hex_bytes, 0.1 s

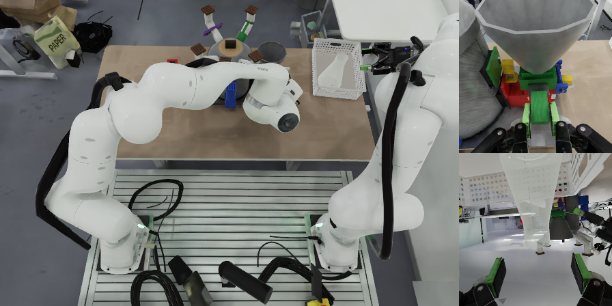R 537 832 806, -91 35 23, -25 -1 -97, 80. L 182 906 737, -3 51 86, 100 -1 4, 23. Camera 1009, 2 91 43, 100 -2 0

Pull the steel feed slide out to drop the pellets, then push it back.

80080080080080080006F7DD7FF7C8800800800FF7
